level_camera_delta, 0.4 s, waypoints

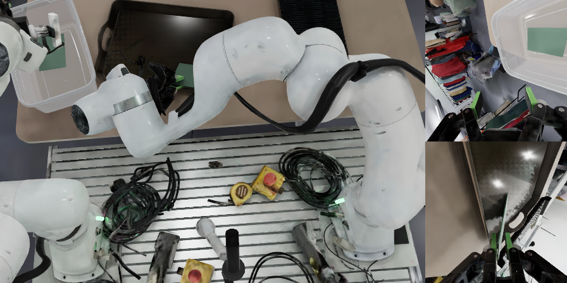R -112 980 522, 54 60 59, 9 -73 67, 14. L -506 802 594, -32 64 70, 10 75 -65, 73. Camera 1043, -2 94 33, 100 2 0

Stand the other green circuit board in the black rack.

R503463508500500500487 L500500500500500500501
